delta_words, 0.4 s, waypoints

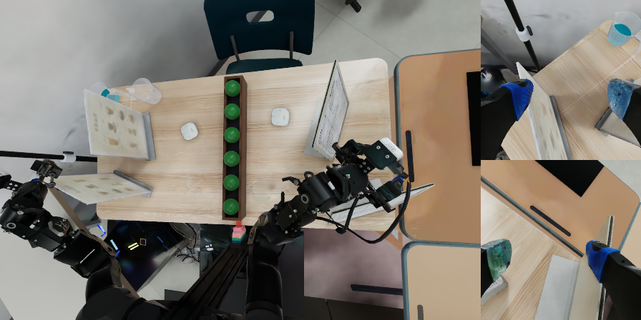R 199 538 18, 77 57 29, 53 -30 -80, 66. L -713 514 2, -58 64 51, 65 -2 76, 66. Camera 850, -22 97 5, 97 22 0

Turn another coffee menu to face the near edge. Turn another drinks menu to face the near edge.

R left 81 up 13 away 82 tipnear 2 ccw 26 open 1 L right 63 up 1 away 62 tipnear 2 cw 26 tipleft 1 open 1
